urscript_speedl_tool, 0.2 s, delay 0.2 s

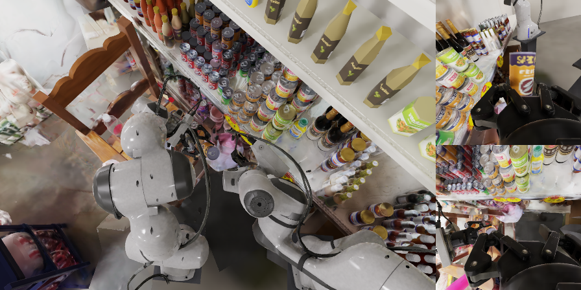R 112 913 222, 4 87 50, 70 34 -63, 89. L -35 1050 310, 79 47 -40, -55 25 -80, 56. Camera 1335, 0 95 30, 100 0 0

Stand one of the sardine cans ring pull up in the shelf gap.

speedl(in_tool([0.000, 0.000, 0.000, 0.00, 0.00, 0.00]), a=5) # right
rq_move(0) # right
speedl(in_tool([0.070, -0.012, 0.103, 0.31, 0.11, -0.39]), a=5) # left
rq_move(210) # left
